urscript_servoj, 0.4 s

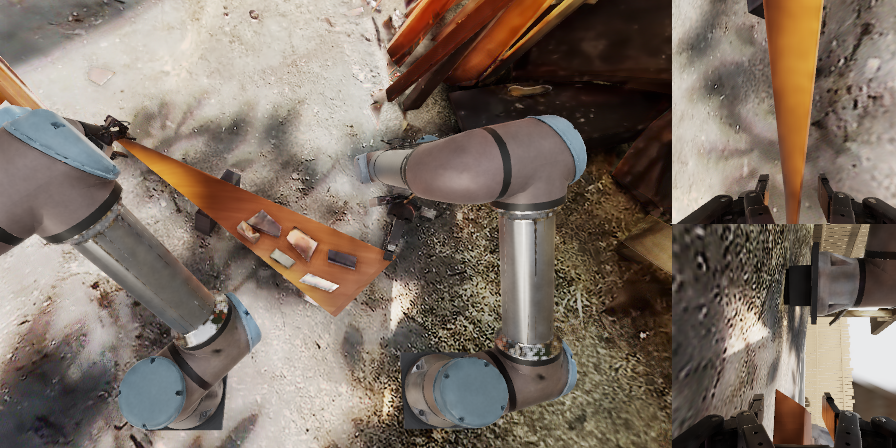R joints -75 -140 -98 -113 123 -84, 318 -183 82, -94 32 -14, -13 4 99, 56. L joints -45 -123 -105 -35 62 -14, 624 532 119, 41 -26 -87, -73 47 -49, 48. Camera 17 -4 1076, 37 -4 -93, 0 -100 5
servoj([-1.3142, -2.4461, -1.7052, -1.9691, 2.1451, -1.4689]) # right
rq_move(91) # right
servoj([-0.7876, -2.1513, -1.8351, -0.6134, 1.0793, -0.2372]) # left
rq_move(115) # left

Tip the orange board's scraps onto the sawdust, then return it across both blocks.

servoj([-1.2691, -2.4644, -1.6659, -1.9866, 2.1890, -1.4584]) # right
servoj([-0.8074, -2.1977, -1.8263, -0.5669, 1.0837, -0.2587]) # left
rq_move(116) # left
